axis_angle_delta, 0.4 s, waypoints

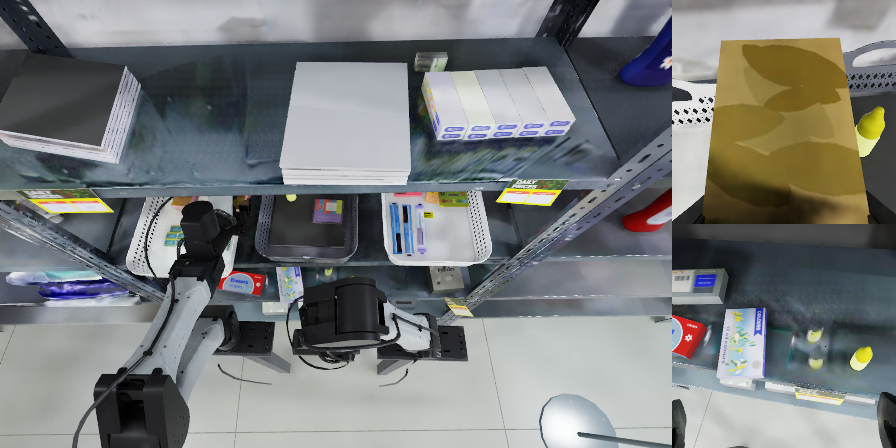R 116 14 298, 74 24 -62, 25 -96 -8, 95. L 296 220 533, 91 -8 -42, -8 -100 1, 52. Camera -125 -44 1241, 46 3 -89, 3 -100 -2

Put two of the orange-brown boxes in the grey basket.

right position: 3.5 2.4 -10.5; rotation: -0.97 0.09 0.24 3.2; gripper: 9.6
left position: -2.0 -9.3 -1.1; rotation: 0.07 0.96 0.26 8.8; gripper: 1.1
